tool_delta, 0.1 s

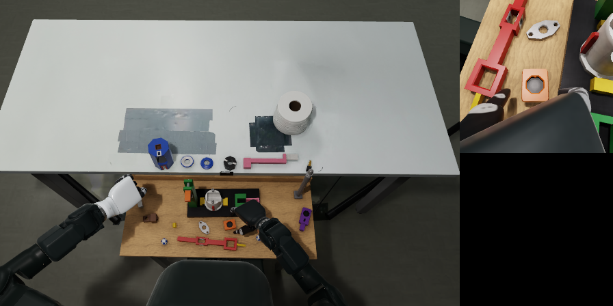R 12 1185 309, -59 80 -12, -21 0 98, 55, tips -15 75 196, -9 142 189, -19 101 133, -40 110 125, -61 122 120. L -322 1058 366, -8 99 15, 88 0 48, 70, tips 62 71 158, 54 172 156, 50 112 118, 72 114 107, 94 120 97. Camera 1145, 0 90 44, 100 0 0

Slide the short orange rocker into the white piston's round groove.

R498500507500500500498t500499500i500501500 L500500500500500500505t500500500i500499500
